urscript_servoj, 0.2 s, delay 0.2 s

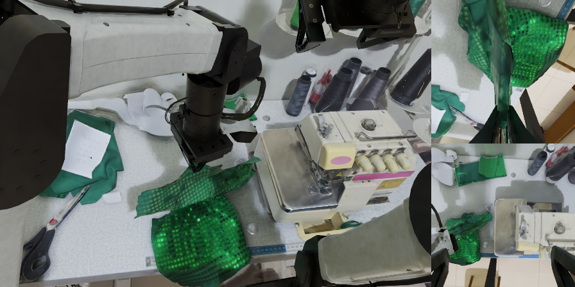R joints -12 78 99 -85 -5 -12, 276 -266 413, 45 -1 -89, 1 -100 2, 98. L joints -51 116 96 -74 0 21, 235 -67 198, -4 5 -100, -95 -32 2, 9. Camera -81 -2 640, 62 -19 -76, -19 -98 9
servoj([-0.2152, 1.3580, 1.7230, -1.4784, -0.0899, -0.2137]) # right
rq_move(0) # right
servoj([-0.8839, 2.0247, 1.6762, -1.2857, -0.0024, 0.3620]) # left
rq_move(233) # left

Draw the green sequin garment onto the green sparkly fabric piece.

servoj([-0.9808, 1.9327, 1.4615, -1.1144, -0.0049, 0.2565]) # left
rq_move(255) # left
